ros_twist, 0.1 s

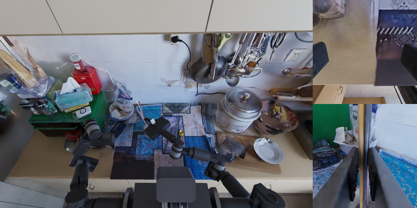R 527 133 196, 70 67 -25, 69 -72 0, 10. L 367 406 98, -3 -2 -100, -1 -100 2, 86. Camera -48 46 1062, 64 2 -77, 1 -100 -2

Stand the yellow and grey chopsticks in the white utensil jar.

right_twist: {linear: {x: -0.017, y: 0.001, z: -0.156}, angular: {x: 0.00, y: 0.00, z: 0.00}}
right_gripper: {position: 0.000}
left_twist: {linear: {x: 0.000, y: 0.000, z: 0.000}, angular: {x: 0.00, y: 0.00, z: 0.00}}
left_gripper: {position: 0.086}
